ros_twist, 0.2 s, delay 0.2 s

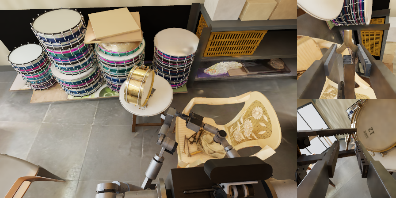R 516 4 366, 54 84 0, 72 -46 -53, 22. L 530 24 364, 81 -39 -45, 38 -24 89, 31. Camera -46 230 1328, 58 -4 -81, -7 -100 1

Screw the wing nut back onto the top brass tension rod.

right_twist: {linear: {x: 0.006, y: 0.008, z: -0.006}, angular: {x: 0.00, y: 0.00, z: 0.00}}
right_gripper: {position: 0.022}
left_twist: {linear: {x: 0.000, y: 0.000, z: 0.000}, angular: {x: 0.00, y: 0.00, z: 0.00}}
left_gripper: {position: 0.000}
